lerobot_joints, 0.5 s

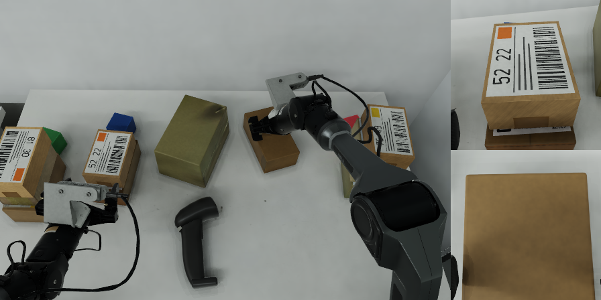R joints 15 123 -95 5 36 -5, 517 -148 73, 47 15 -87, 29 -96 -1, 93. L joints -17 75 -16 -15 -32 6, 325 234 121, 91 -10 -40, -11 -99 -1, 93. Camera -19 -9 779, 55 -3 -83, -1 -100 3
{"right_j1.pos": 15.1, "right_j2.pos": 123.4, "right_j3.pos": -95.2, "right_j4.pos": 5.0, "right_j5.pos": 35.9, "right_j6.pos": -5.2, "right_grip.pos": 99, "left_j1.pos": -17.4, "left_j2.pos": 75.2, "left_j3.pos": -15.7, "left_j4.pos": -15.2, "left_j5.pos": -32.4, "left_j6.pos": 6.3, "left_grip.pos": 99}

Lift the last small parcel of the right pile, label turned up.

{"right_j1.pos": 15.7, "right_j2.pos": 129.8, "right_j3.pos": -99.3, "right_j4.pos": 4.9, "right_j5.pos": 33.3, "right_j6.pos": -5.0, "right_grip.pos": 100, "left_j1.pos": -21.6, "left_j2.pos": 72.6, "left_j3.pos": -16.3, "left_j4.pos": -14.7, "left_j5.pos": -32.6, "left_j6.pos": -10.5, "left_grip.pos": 100}
